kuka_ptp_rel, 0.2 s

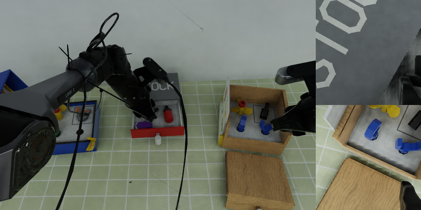R joints 15 85 -56 1 37 0, 351 -210 151, 45 11 -88, 23 -97 0, 20. L joints -19 130 -106 -17 54 48, 476 83 53, 18 -29 -94, -85 -52 0, 22. Camera 24 42 581, 67 2 -74, -1 -100 -4

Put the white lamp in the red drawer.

R: GRIP(19.4)
L: PTP_REL {A1 -0.02, A2 -0.01, A3 -0.01, A4 0.05, A5 0.01, A6 -0.25}
L: GRIP(18.9)
